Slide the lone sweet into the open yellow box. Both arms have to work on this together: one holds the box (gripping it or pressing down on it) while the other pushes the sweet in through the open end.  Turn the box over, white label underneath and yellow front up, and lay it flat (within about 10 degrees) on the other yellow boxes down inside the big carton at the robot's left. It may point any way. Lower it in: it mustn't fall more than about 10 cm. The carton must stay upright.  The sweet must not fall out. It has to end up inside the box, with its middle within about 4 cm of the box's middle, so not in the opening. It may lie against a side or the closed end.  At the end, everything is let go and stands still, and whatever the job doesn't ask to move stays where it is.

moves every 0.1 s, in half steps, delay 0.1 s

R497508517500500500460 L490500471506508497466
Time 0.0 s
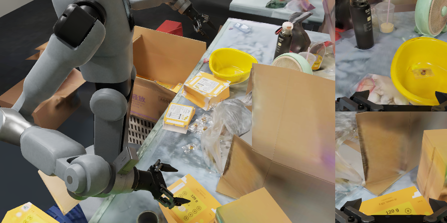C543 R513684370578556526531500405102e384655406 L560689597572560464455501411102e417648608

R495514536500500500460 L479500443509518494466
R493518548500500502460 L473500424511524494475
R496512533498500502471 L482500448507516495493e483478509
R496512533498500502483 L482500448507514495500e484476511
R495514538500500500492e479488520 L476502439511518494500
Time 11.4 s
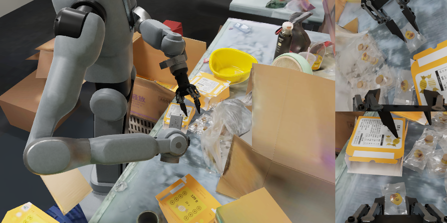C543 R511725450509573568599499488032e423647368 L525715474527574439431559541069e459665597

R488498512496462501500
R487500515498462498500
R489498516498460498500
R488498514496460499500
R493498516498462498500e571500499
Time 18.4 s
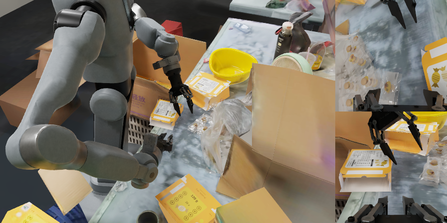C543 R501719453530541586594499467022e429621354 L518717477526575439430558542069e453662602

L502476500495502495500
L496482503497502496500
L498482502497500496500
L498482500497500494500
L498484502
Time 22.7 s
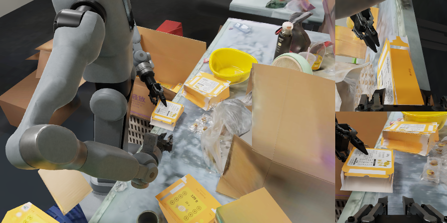C543 R501719453530541586594499467022e429621354 L496723493541534415471593523048e433637621

L500456498500502502478
L498448498500502502482
L497440507494498509485
L498434511485494517489
L499430515481494518490
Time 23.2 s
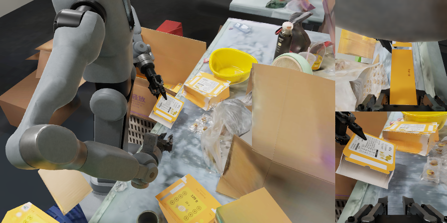C543 R501719453530541586594499467022e429621354 L496710495540533415464591519036e436628626

L496430513481496520490
L497432515481496520490
L498430513481494518490e530438521
L497458507490498510490
L498484498
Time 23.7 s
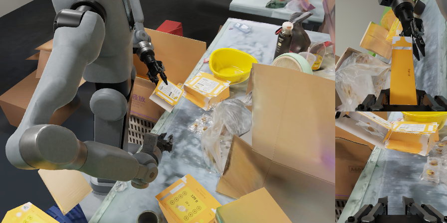C543 R501719453530541586594499467022e429621354 L496695498540527412450586504036e443614631

hold
hold
hold
L501482514507506515490
L504466530515510528490
L506446529520516529490
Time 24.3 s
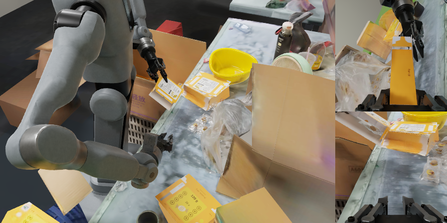C543 R501719453530541586594499467022e429621354 L497693502534536413441580510036e455600629

L499446527518516531490
L499448529518518529490
L498454533518516531490
L502458540520514531490
L505460546520512531490
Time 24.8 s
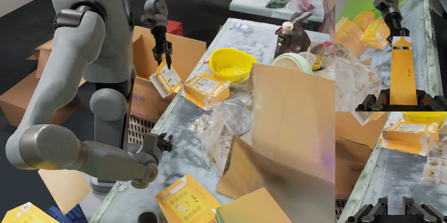C543 R501719453530541586594499467022e429621354 L497681511509557418423556530036e486556614

L509468557519508533490
L513476569517504533490
L514490550512500518490e490462467
L512504553507494513490e479494508
L508506562503488518490
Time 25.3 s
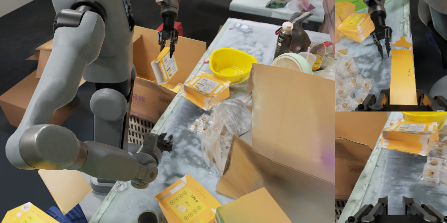C543 R501719453530541586594499467022e429621354 L497675524491565424413532537036e487536599

L515512577506486519490
L512520575503482518490e478518535
L511526577503480516490e445538574
L512524573501478514490
L512516553501486508490
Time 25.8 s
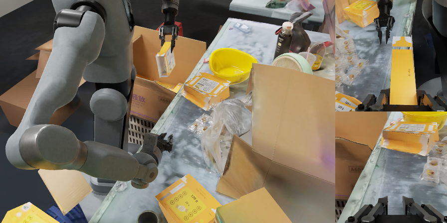C543 R501719453530541586594499467022e429621354 L499679541493565424404516523036e481541607

L508518553500486508490e457528543
L508520562498482513490e449538551
L510526575501478514490
L512518555504486509490
L508518553502486510490
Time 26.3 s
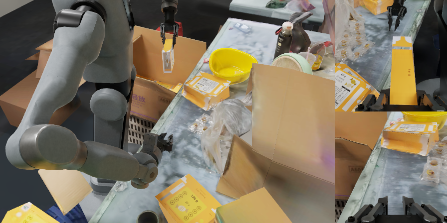C543 R501719453530541586594499467022e429621354 L500683555497564424401506510036e472548616

L506520562500482512490e469530528
L507526578501478514490e469534530
L509518555502486510490
L507520556502486510490
L506522564500482512490e479530520
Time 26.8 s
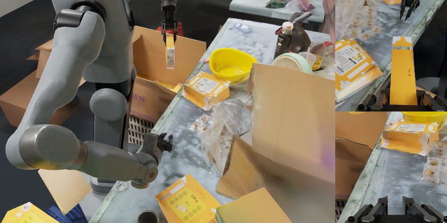C543 R501719453530541586594499467022e429621354 L502687568501564423400496495036e468554621

L503530579501480516490e470538526
L508518553502486510490
L508526551502484510490
L505534556500480512490e478542523
L499546569501478516490e472552526
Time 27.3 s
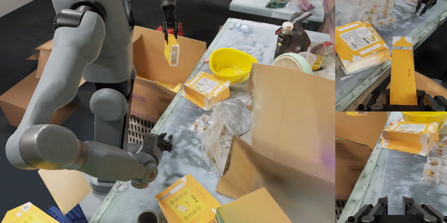C543 R501719453530541586594499467022e429621354 L502694582505564423403484480036e465562625

L505552556501476514490
L501564549501478514490
L494568542499478515490
L497542529500486510490
L495546517501488508490
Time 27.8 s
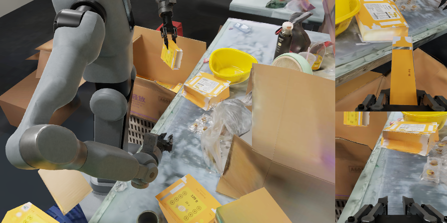C543 R501719453530541586594499467022e429621354 L502707592511564424411472464036e462576630

L498562509500486508490
L491576504496484511490e492570514
L494550509499488506490
L495550507501488506490
L497564505499486506490
